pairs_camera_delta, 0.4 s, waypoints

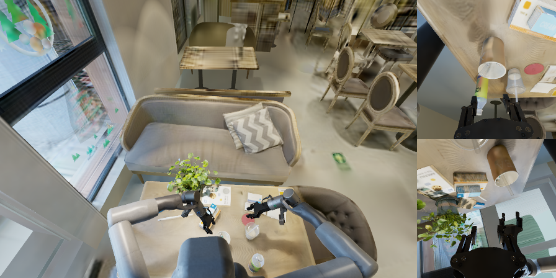R 224 407 1065, -71 47 52, -24 54 -81, 40. L 20 490 1061, 42 79 45, 29 -59 76, 50. Camera 1356, 0 -69 -73

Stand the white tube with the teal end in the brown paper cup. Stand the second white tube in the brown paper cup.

done
